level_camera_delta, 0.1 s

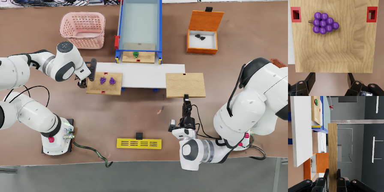R 204 1010 400, 3 0 100, -1 -100 1, 17. L -359 1124 553, -2 100 1, -4 1 -100, 66. Camera 1267, -1 93 38, 100 1 0

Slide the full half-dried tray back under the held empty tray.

R500500500500500500484 L539504503499499498499
